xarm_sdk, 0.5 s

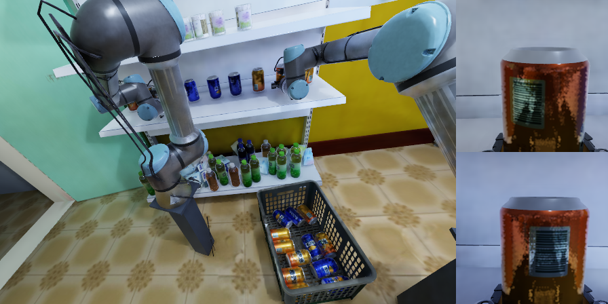R 672 124 26, 93 32 -20, 33 -95 0, 67. L 475 720 34, 94 27 -19, 27 -96 0, 67. Camera -339 2 367, 70 38 -61, 34 -92 -18
right.set_servo_cartesian([671.6, 123.6, 25.9, -179.1, -78.7, 18.1])
right.set_gripper_position(650)
left.set_servo_cartesian([474.9, 720.1, 33.5, 180.0, -78.8, 15.9])
left.set_gripper_position(652)

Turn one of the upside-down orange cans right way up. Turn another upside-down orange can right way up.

right.set_servo_cartesian([662.7, 127.7, 59.5, -113.0, -73.8, -48.8])
right.set_gripper_position(507)
left.set_servo_cartesian([465.7, 724.3, 67.6, 245.7, -73.9, -50.4])
left.set_gripper_position(501)
